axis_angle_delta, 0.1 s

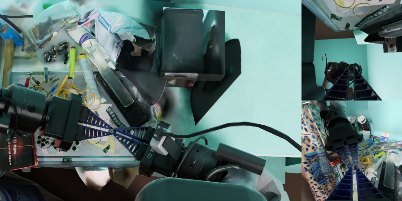R 257 118 189, 30 95 -11, 94 -31 -15, 10. L 260 139 178, -7 -85 -53, 100 -8 0, 10. Camera 133 30 1090, 22 2 -98, 9 -100 0

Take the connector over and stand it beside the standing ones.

right position: 0.0 0.1 0.0; gripper: 0.0
left position: 0.0 0.0 0.0; rotation: -0.85 -0.09 -0.53 0.2; gripper: 2.5
